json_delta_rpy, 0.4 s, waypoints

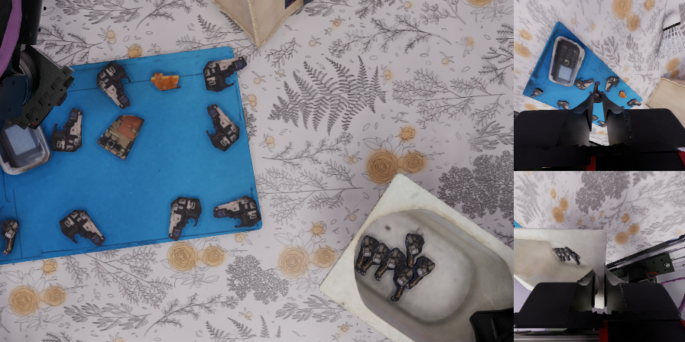R 134 -271 130, 41 1 -91, -55 -79 -26, 12. L 395 234 103, 22 20 -95, 76 -65 4, 17. Camera 307 1 849, -1 -1 -100, 0 -100 1

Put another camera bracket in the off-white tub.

{"right": {"position": {"x": 0.1, "y": 0.1, "z": 0.1}, "grip": 0.00}, "left": {"position": {"x": -48.7, "y": -89.9, "z": 116.9}, "rotation": {"roll": -9.7, "pitch": -8.7, "yaw": -11.1}, "grip": 0.00}}
